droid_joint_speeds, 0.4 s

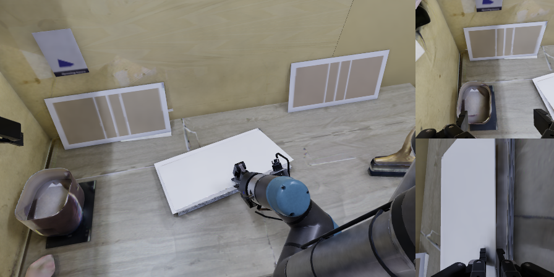R joints -41 -98 -158 20 68 -61, 422 -150 71, 62 14 -77, -75 -17 -64, 16. L joints -46 -54 -111 -85 69 -137, 379 327 429, 48 -3 -87, -4 -100 1, 88. Camera 3 6 787, 65 -11 -75, -20 -98 -3

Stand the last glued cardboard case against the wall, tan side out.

[-0.05, 0.23, 0.11, -0.33, 0.03, -0.04, 1.00, 0.00, 0.00, 0.00, 0.00, 0.00, 0.00, 0.00]
